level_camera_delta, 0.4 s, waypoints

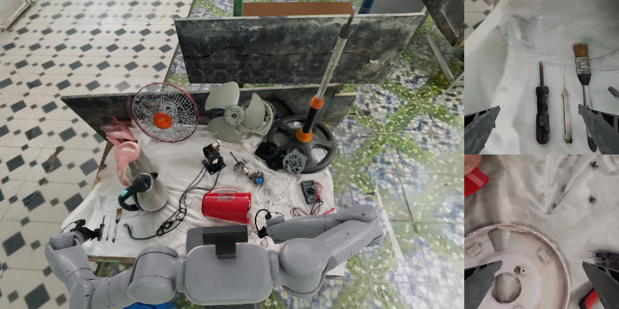R 164 1264 339, 1 97 25, 94 -9 32, 77. L -699 1244 339, -8 85 52, 100 7 4, 78. Camera 1329, -2 85 52, 100 2 0

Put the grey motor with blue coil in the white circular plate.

R500496666510504496501 L500500500500500500501
